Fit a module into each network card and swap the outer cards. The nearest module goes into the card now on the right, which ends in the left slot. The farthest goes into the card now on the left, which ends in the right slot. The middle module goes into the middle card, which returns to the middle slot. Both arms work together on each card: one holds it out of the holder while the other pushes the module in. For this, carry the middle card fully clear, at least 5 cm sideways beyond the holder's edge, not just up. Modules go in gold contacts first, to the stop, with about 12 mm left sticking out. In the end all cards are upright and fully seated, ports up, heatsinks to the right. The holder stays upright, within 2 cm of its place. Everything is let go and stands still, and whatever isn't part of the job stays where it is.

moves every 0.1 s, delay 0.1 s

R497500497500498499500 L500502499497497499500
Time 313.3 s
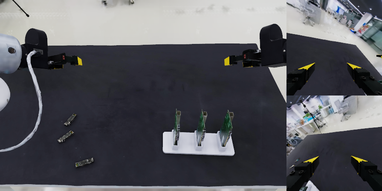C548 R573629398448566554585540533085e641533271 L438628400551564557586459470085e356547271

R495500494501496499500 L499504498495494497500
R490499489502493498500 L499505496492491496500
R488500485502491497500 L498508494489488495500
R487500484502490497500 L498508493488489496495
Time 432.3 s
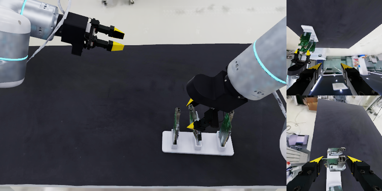C548 R531634348456588518510485598063e636524260 L484605400593536504496500600050e379543286

R501504498
R501504498
R501503499e503503502
R501503499
R502503499
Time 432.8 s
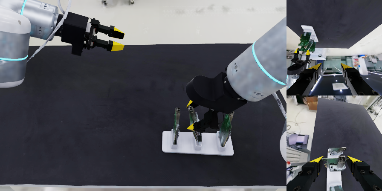C548 R531635347457588518510485598063e636525261 L484605400593536504496500600050e379543286

R501501500
R501501500
hold
hold
hold
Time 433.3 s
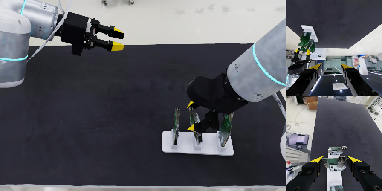C548 R531635347457588517510486598063e637525261 L484605400593536504496500600050e379543286

hold
R499504500
R498508500501499500490
R499509500
R501510499
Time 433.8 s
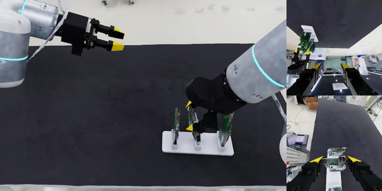C548 R530637347456588518509484598063e636525262 L484605400593536504496500600050e379543286

R501507499
R500506498
R499504497
R498503497
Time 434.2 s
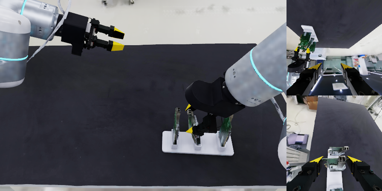C548 R530638347456588518510485598063e635525263 L484605400593536504496500600050e379543286

R497502496
R498502497
R498501498
R499501501498500500490e505505504
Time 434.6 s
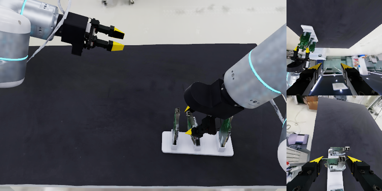C548 R530638346456588518510485598063e635525263 L484605400593536504496500600050e379543286

R500501502497500500490e507507505
R501500505496500501490
R501500505496500502490
R501500506497500502490
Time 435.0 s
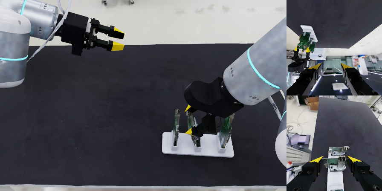C548 R530639347455589513509490599063e637527264 L484605400593536504496500600050e379543286

R501500506497500501490
R501500506497500501490
R501500506497500501490
R502500505498500503490
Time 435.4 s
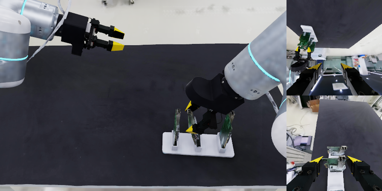C548 R530639348454588509509494599063e638528266 L484605400593536504496500600050e379543286

R503500503499500504490
R505500502499501504490
R506500502500501504490
R506500502500500504490
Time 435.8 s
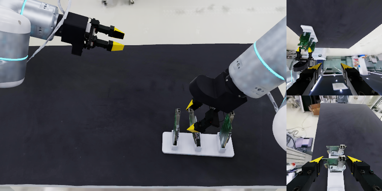C548 R532639349449586509509495599063e640530266 L484605400593536504496500600050e379543286

R506500501499500504490
R506500501499500504490
R506500501500500504490
R506500502499500504490
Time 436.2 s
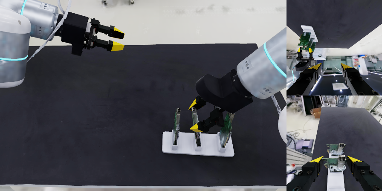C548 R533638349444583508509496600063e643532265 L484605400593536504496500600050e379543286

R507501502499500505490
R507501502499501505490
R507501502499501505490
R507501502500500505490
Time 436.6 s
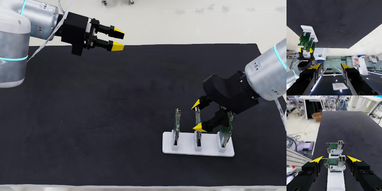C548 R536639349438578507508498600063e647534264 L484605400593536504496500600050e379543286

R507500503500500505490
R507501503499501505490
R507502504499501505490
R507503503499500505490
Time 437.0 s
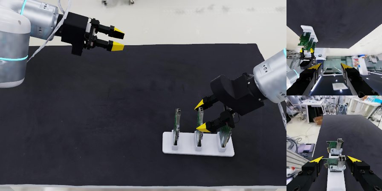C548 R538639349434574506508499600063e650536264 L484605400593536504496500600050e379543286

R507503503499500505490
R505501504500501503490
R503502503
R501504502500500501490
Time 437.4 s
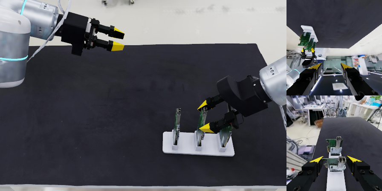C548 R540640350430571506508500600063e652538264 L484605400593536504496500600050e379543286

R501506500
R501507501
R500506501
R499504500
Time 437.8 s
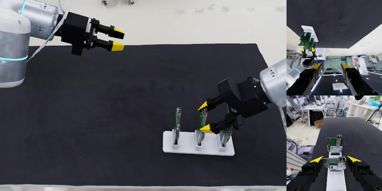C548 R540642350430571506508500600063e652539265 L484605400593536504496500600050e379543286

R500502500
R500502500
R500502500
R500502500
R500502500
R500502500
R501502500
R501502500499500501506
hold
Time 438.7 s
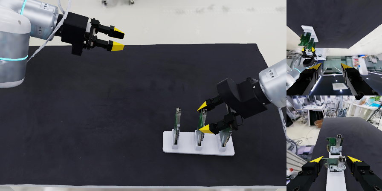C548 R540642350429571506508500600063e651539266 L484605400593536504496500600050e379543286

R501501500500500500519
R501501500500500500519
R503497499500500500514
R505494499
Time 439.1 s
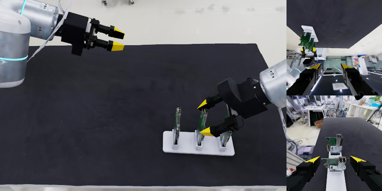C548 R540643350429571505508501600082e652539264 L484605400593536504496500600050e379543286

R515484500
R522476500
R526468503
R526465505
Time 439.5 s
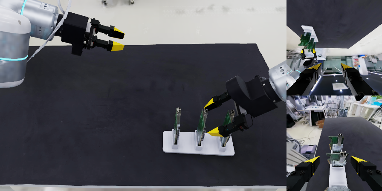C548 R547637348430571503507502600083e656538257 L484605400593536504496500600050e379543286

R524463505
R523463506
R522462506
R521461505
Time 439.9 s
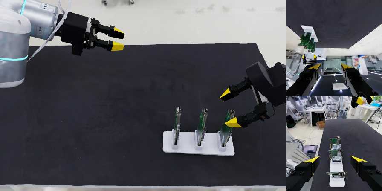C548 R555626348430571503507502600083e661538247 L484605400593536504496500600050e379543286

R513472505
R505484505
R500494501
R498497500
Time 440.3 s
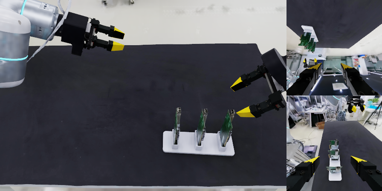C548 R559620349429571505508501600083e662539241 L484605400593536504496500600050e379543286

R499497500
hold
hold
hold
